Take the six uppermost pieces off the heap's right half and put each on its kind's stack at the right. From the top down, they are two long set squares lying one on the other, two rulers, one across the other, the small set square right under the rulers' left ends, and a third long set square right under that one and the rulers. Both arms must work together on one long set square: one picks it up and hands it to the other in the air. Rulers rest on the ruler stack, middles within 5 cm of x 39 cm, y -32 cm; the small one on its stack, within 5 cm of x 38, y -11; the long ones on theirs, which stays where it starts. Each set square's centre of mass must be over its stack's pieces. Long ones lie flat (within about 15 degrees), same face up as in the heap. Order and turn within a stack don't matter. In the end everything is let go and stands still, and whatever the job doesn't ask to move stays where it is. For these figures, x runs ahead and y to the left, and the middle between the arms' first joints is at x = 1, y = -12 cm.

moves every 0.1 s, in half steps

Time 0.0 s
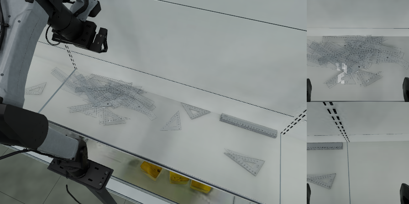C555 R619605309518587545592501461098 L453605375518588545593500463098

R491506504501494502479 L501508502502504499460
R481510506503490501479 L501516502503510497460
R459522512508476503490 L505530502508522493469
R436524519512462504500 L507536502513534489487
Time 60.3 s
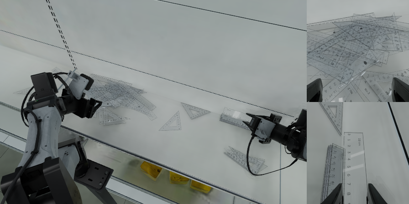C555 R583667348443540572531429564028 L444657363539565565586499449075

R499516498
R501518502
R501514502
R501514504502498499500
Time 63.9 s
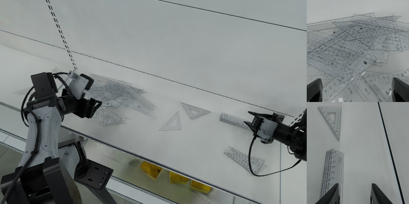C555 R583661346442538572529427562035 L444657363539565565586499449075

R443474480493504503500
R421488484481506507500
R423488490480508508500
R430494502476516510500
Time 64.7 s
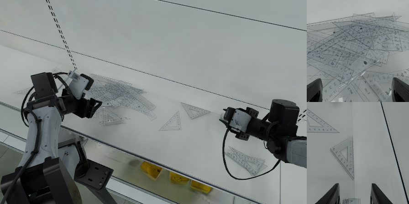C555 R559658346442547566536442573035 L444657363539565565586499449075

R446494532475524508500
R425496534470522512500
R452504525476520510500
R454508525475522508500
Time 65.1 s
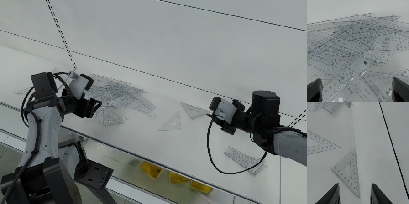C555 R549657350443552563542453577035 L444657363539565565586499449075

R442508527471522509500
R423502533470522510500
R446502526478520509500
R448502527478522509500
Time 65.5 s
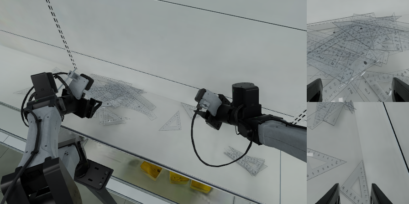C555 R538657354445558559549465580035 L444657363539565565586499449075

R442504527473522508500
R422502531472520511500
R442500523480518508500
R444502522480520508500
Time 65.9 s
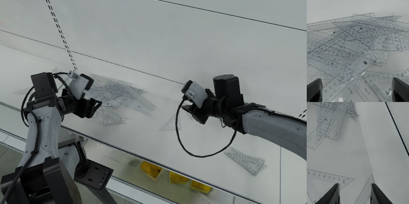C555 R528657358445563555555478581035 L444657363539565565586499449075

R437504525475520508500
R419502530472520511500
R440502522480518508500
R440500522480518508500
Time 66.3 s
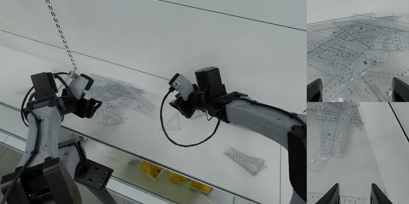C555 R517658362446568549560490579035 L444657363539565565586499449075

R434502524476520510500
R417502529474520510500
R438504516480516508500
R442512517483516507500
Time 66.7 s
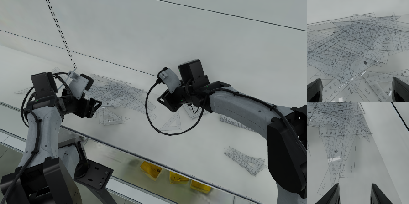C555 R507658366445571544565503576035 L444657363539565565586499449075

R447520519483514507500
R441524519483514505500
R458522508488510503500
R467522504494508500500
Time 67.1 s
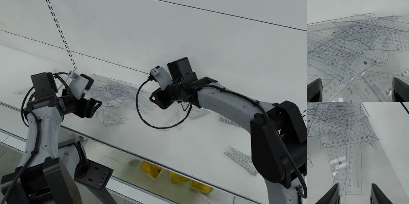C555 R500661369445573541568510573035 L444657363539565565586499449075

R474522506498506501500
R475526508498506501500
R476528505
R477524503
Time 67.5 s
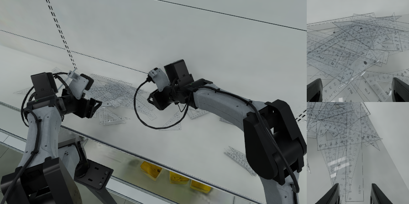C555 R498665370445573540569512572035 L444657363539565565586499449075

R479514502
R480512504
R480514504
R478518504
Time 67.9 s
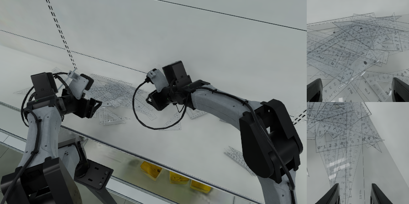C555 R497667370444572541569512572035 L444657363539565565586499449075

R481516501
R483510500
R487504501
R487502501
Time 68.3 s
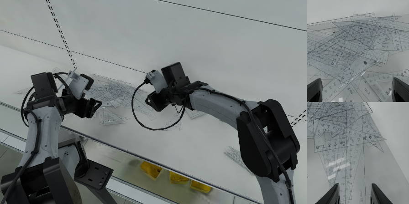C555 R496668370444573540569513572035 L444657363539565565586499449075

R487502501
R487504501
R489504500
R496504500
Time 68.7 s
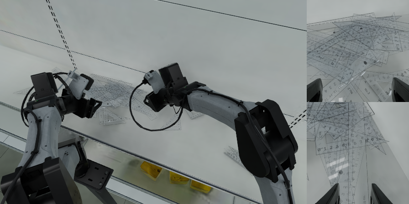C555 R494669370445573541569512571035 L444657363539565565586499449075

hold
hold
hold
hold
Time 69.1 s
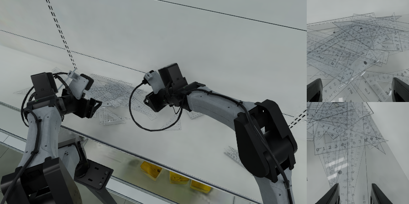C555 R495669371446573542570511571035 L444657363539565565586499449075

hold
R498506501500500500511
R498512501500500500511
R498518501499500498505
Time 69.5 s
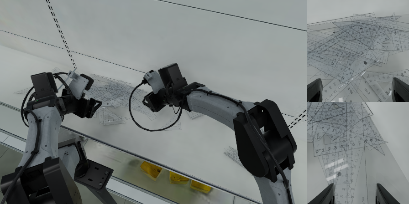C555 R494669371446572542570511571045 L444657363539565565586499449075

R500522500
R500522500
R500518500
R499512498
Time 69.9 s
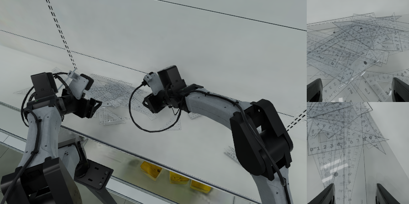C555 R494672372446573542570511570045 L444657363539565565586499449075

R500514496
R500516496
R502520493
R503522492
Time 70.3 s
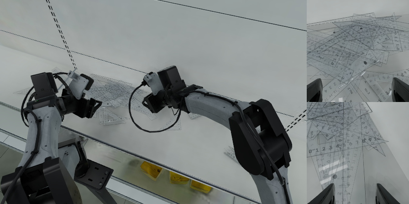C555 R494672372446572543570511571045 L444657363539565565586499449075

R503522490
R504524490
R504526490
R506526487
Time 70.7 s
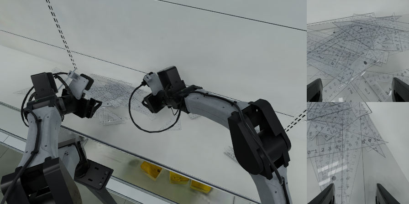C555 R494673373445572544570510571045 L444657363539565565586499449075

R506528487
R506528487
R507530486495498498500
R507528484494498496500
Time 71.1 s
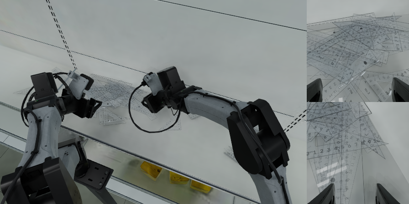C555 R493673373445571544570510571045 L444657363539565565586499449075

R509526484494498496500
R508526482494498496500
R508526482494498496500
R507524484494498496500
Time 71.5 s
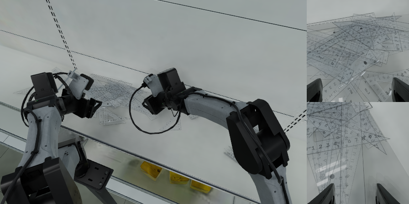C555 R494675372446572543570511571045 L444657363539565565586499449075

R504514490
R502508493
R502506495
R500502496
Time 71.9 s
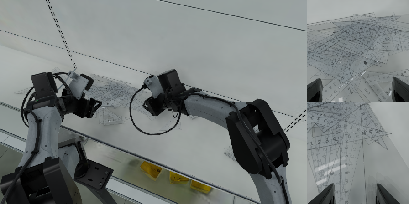C555 R494676371446573542570511570045 L444657363539565565586499449075

hold
hold
R500500500
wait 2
R500498500
R501496502
R501494502
R501492502
R501492502
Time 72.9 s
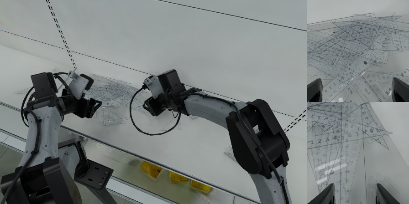C555 R494676371446573542570511571045 L444657363539565565586499449075

R501492504500502500495
R501492504500502500495
R502492506500502500494
R503492507502502499494
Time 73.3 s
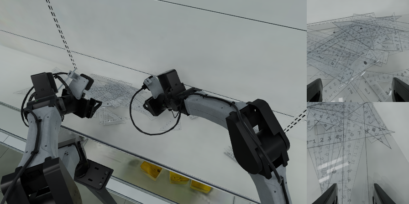C555 R494676371446573541569512571039 L444657363539565565586499449075

R503492507503504501494
R503492507503504501494
R503492507503504501494
R501492508503502501494
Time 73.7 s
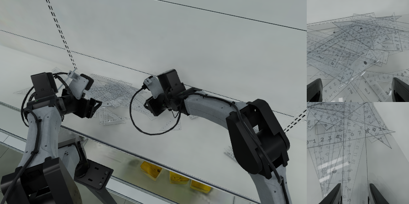C555 R494676371446573541569512571029 L444657363539565565586499449075

R500494506503502501494
R500494504503502501494
R500494504503502501495
R500494504503502501495
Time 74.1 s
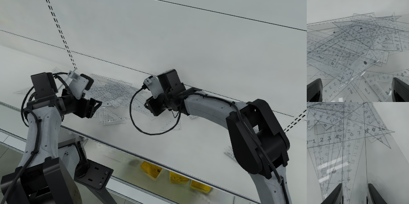C555 R494676371446573541569512571027 L444657363539565565586499449075

R500494504501502502507
R500494504
R500494504
R499494503
R499494503
R499496503
R501496502
